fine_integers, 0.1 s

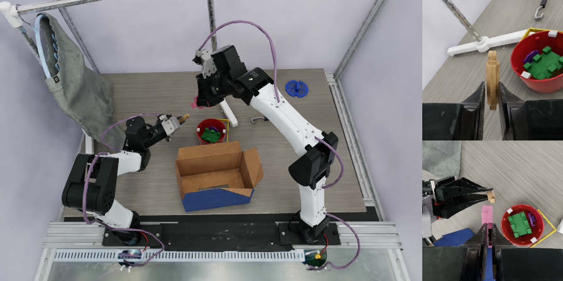R 371 61 278, 41 67 -62, 69 -67 -26, 5. L 383 139 151, 62 -78 -8, -72 -53 -45, 14. Camera -175 17 950, 51 1 -86, -1 -100 -2
37095,6086,27822,-22878,-8014,-9052,485,38323,13885,15140,16411,-13322,19070,1424

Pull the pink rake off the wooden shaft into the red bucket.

36591,5367,29613,-22679,-8008,-9243,0,37911,14330,13220,16874,-13181,18609,0
